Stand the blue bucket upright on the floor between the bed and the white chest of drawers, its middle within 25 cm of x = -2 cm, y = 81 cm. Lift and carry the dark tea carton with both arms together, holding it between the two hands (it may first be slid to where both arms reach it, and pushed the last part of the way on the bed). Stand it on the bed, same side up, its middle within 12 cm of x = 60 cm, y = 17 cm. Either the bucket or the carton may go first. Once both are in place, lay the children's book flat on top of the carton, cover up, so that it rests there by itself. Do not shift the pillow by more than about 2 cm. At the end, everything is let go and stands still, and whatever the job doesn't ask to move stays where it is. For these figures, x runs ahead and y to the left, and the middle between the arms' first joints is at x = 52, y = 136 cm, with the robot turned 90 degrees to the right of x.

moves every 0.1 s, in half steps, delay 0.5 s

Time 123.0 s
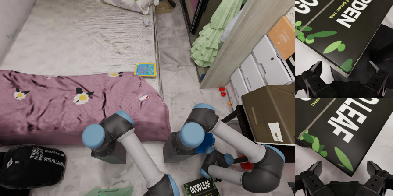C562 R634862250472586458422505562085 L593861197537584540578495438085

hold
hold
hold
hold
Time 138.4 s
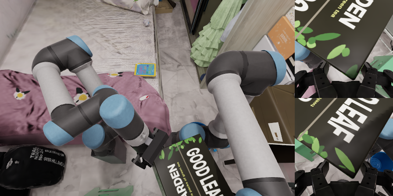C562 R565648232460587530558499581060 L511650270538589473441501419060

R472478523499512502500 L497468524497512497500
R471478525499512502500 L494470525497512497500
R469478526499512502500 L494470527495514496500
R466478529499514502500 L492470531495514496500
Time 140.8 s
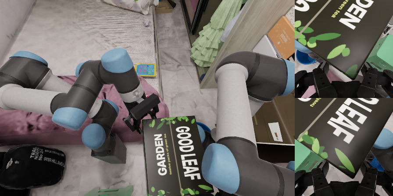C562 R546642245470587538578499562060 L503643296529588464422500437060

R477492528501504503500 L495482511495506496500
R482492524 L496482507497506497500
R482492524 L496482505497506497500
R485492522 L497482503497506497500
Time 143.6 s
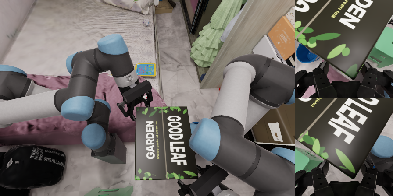C562 R536641254473588540582499557060 L497642308527588461418500443060

R497492510 L505484489
R497492510 L505484489
R497492510 L505484489
R497492510 L505484489
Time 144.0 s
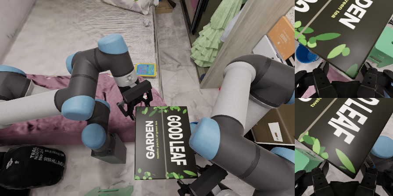C562 R536641254473588540582499557060 L496642308527588461418500443060

R497492510 L505484489
R497492510 L505484489
R488492519501504504500 L500484500
R481494528501504504500 L495484509497504497500
R472494535501506504500 L490486520497506497500
R469494541501506504500 L486486525497508497500
R466494544501506503500 L483486528497508497500
R465494546503506503500 L483486528495508496500
R463494545503506503500 L482486530495508494500
R463494545503506505500 L484486531495508494500
R471494539503504505500 L489486522495506494500
R471494539501504504500 L489486522495506496500
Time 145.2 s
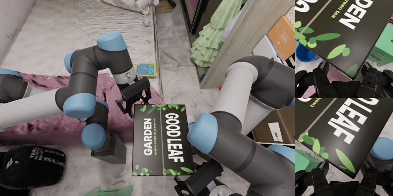C562 R533642257474588540583499555060 L495643311526588461417499444060

R471494539501504504500 L489486522495506496500
R470494543501504504500 L488486526495506496500
R467496544503506503500 L485486529495508496500
R467496546503506503500 L484488531495508494500
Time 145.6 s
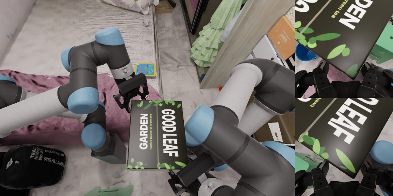C562 R529642261475588541585499553060 L492643316525588460416500446060

R466496548503506503500 L484488531495508494500
R466496548503506505500 L484488531495506494500
R466494548503506505500 L486488531495506494500
R473494540503504505500 L491488522497506497500
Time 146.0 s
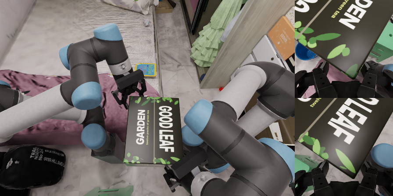C562 R526642265476588541585499552060 L490643320524588460415499447060

R473492540503504505500 L490488524497506497500
R473494540503504505500 L490488524497506497500
R470494543503504505500 L489490528495506496500
R469494547503506503500 L486490531495506494500
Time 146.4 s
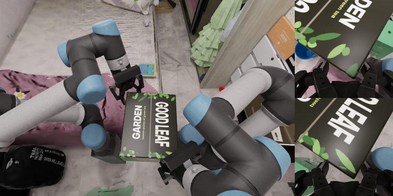C562 R523643269477588542586499550060 L487644325524588459414499449060

R468494549503506503500 L486492533495506494500
R468494549505506504500 L486492533497506495500
R468494549505506506500 L486492533497506495500
R468494549503506505500 L486492533497506497500
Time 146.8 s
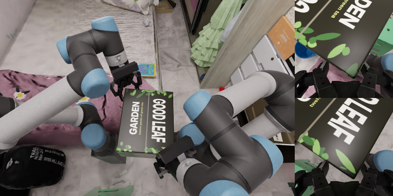C562 R519644273477588542587499549060 L485644329523588458413499451060

R475492540503504505500 L490490526497504497500
R475492540503504505500 L490490526497504497500
R475492540503504505500 L489492528497504497500
R474492544503506503500 L489492530497504497500
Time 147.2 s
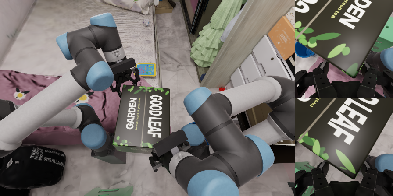C562 R516644277478588542588499548060 L482644334522588458412499453060

R471492546503506503500 L487494534497504497500
R471494547503506503500 L485494535497504497500
R471494547505506506500 L485494535497504497500
R471494547505506506500 L484494537497504497500
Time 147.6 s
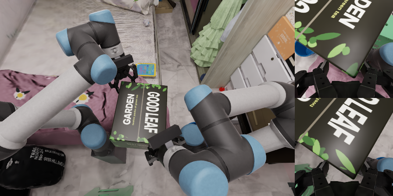C562 R513645281479588543589499547060 L480645339521588457411499454060

R470494549505506506500 L484494537497506497500
R477492541503504505500 L489494528497504497500
R477492541503504505500 L489494528497504497500
R477492541503504503500 L489494528
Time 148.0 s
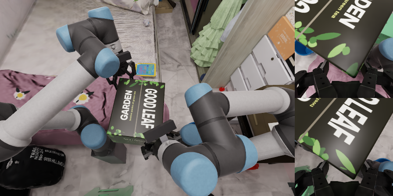C562 R510645285480588543589499545060 L478645343521588457411499455060

R476492545503504503500 L486494531
R475492547503504503500 L486496533
R475492549503504505500 L485496535497504497500
R475492549503504505500 L483496535
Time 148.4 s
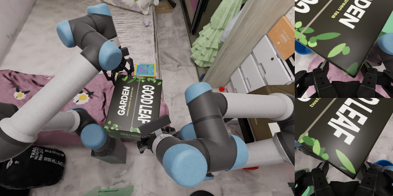C562 R506646290480588544590499544060 L475646348520588456410499457060

R474492551503504505500 L482496536
R474492551505504506500 L482496536
R479490542505504506500 L487496527
R479490542505504506500 L487496527
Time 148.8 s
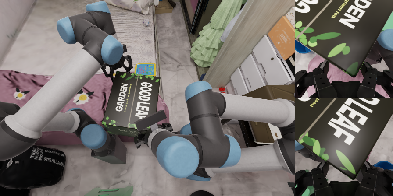C562 R504647294481588544590499543060 L473646353520587456410499457060

R481490542505504504500 L487496527
R480492546503504503500 L486498531
R476492549503504503500 L486498533
R476494551 L483498535
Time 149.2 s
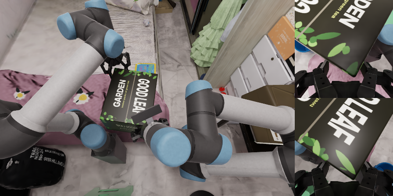C562 R501647299481588543591499543060 L471647358520587455409499459060

R476494551503502503500 L482498536
R475492553505502506500 L482498536
R475492553505502506500 L482498536
R480492544505502506500 L487498527
